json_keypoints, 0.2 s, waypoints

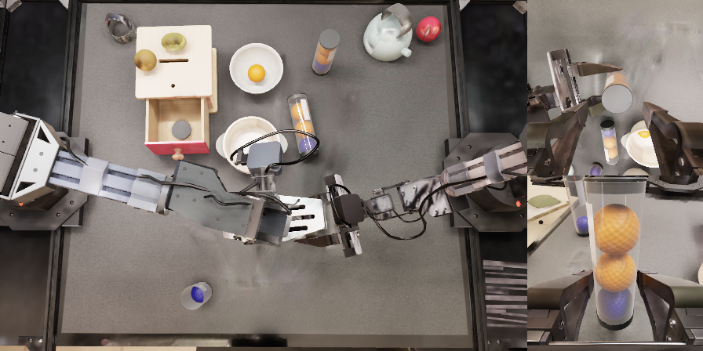R -102 -56 88, -23 90 -36, 97 24 -2, 41. L -106 -31 205, 4 -26 -96, -8 96 -26, 61. Camera -155 9 943, 18 0 -98, 0 -100 0
{"right": {"points": [-74.3, -164.8, 131.7, -131.2, -63.7, 88.7, -72.1, -49.2, 87.7]}, "left": {"points": [-111.4, -0.3, 320.4, -109.4, 7.3, 194.1, -102.8, -70.1, 215.2]}}

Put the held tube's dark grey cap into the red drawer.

{"right": {"points": [-77.3, -171.2, 133.8, -114.9, -64.9, 91.5, -95.4, -60.1, 91.1]}, "left": {"points": [-116.0, -3.9, 316.5, -113.8, 3.5, 190.1, -107.1, -74.1, 211.5]}}
